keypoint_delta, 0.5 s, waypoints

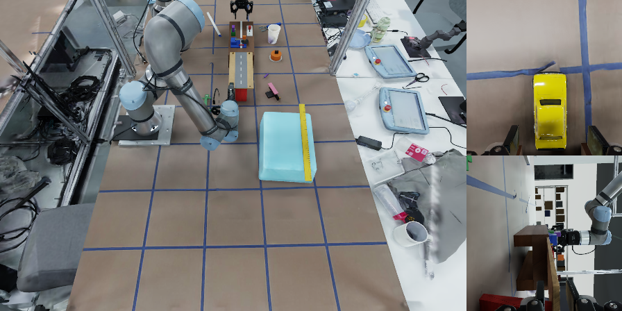R -19 910 926, 2 0 100, -1 -100 0, 25. L 43 918 1543, 0 100 0, 100 0 -6, 70. Camera 997, -1 87 49, 100 1 0

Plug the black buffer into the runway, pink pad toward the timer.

R499500454500495501500504500 L500500500504500500495500500
